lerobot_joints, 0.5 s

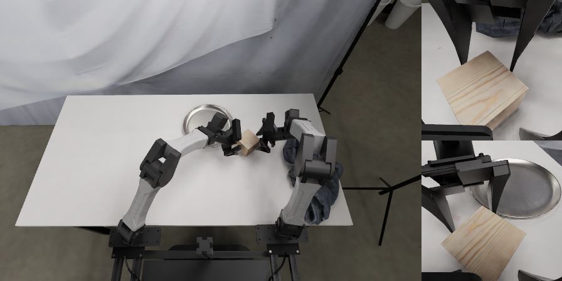R joints -10 117 76 -42 -57 -82, 399 -238 58, 21 81 -54, 97 -25 1, 74. L joints -40 137 101 -11 38 37, 389 -139 30, 3 -81 -58, -100 0 -5, 73. Camera -94 -19 975, 48 0 -88, -2 -100 -1
{"right_j1.pos": -10.0, "right_j2.pos": 117.1, "right_j3.pos": 76.1, "right_j4.pos": -41.8, "right_j5.pos": -56.8, "right_j6.pos": -81.9, "right_grip.pos": 100, "left_j1.pos": -39.8, "left_j2.pos": 136.6, "left_j3.pos": 100.6, "left_j4.pos": -11.1, "left_j5.pos": 37.6, "left_j6.pos": 36.7, "left_grip.pos": 99}

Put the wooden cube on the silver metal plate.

{"right_j1.pos": -9.9, "right_j2.pos": 117.2, "right_j3.pos": 74.9, "right_j4.pos": -41.0, "right_j5.pos": -56.4, "right_j6.pos": -80.7, "right_grip.pos": 100, "left_j1.pos": -39.7, "left_j2.pos": 136.5, "left_j3.pos": 102.0, "left_j4.pos": -9.4, "left_j5.pos": 36.6, "left_j6.pos": 36.0, "left_grip.pos": 100}
